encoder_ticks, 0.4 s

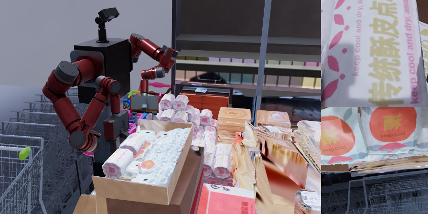R joints 141 -69 63 117 63 -141 -119, 293 -436 261, 2 1 -100, -2 -100 -1, 78. L joints -159 -115 -10 62 -52 -57 162, 307 -166 268, 24 -62 -74, -93 -36 -1, 71. Camera 945 -1677 954, -32 88 -34, 94 34 0
3648,1265,2766,3375,2764,442,694,78,242,742,1931,2759,1459,1400,3894,71

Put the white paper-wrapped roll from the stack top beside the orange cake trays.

3648,1265,2766,3375,2764,442,694,78,235,742,1925,2762,1456,1393,3891,30
